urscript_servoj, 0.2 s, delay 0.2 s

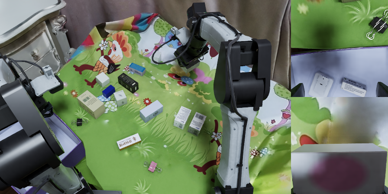R joints 7 127 109 -51 -1 -29, 512 -125 100, 35 7 -93, 57 -81 16, 64. L joints 40 86 64 -56 15 84, 259 351 127, 32 -8 -94, -69 -70 -18, 69. Camera -118 17 698, 60 2 -80, 4 -100 0
servoj([0.1280, 2.2164, 1.9036, -0.8920, -0.0232, -0.5041]) # right
rq_move(90) # right
servoj([0.6896, 1.4977, 1.1090, -0.9725, 0.2694, 1.4700]) # left
rq_move(75) # left

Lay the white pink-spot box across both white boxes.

servoj([0.1171, 1.9484, 1.5864, -0.8464, -0.1001, -0.6562]) # right
rq_move(95) # right
servoj([0.6359, 1.5092, 1.1196, -1.0076, 0.2472, 1.6021]) # left
rq_move(88) # left
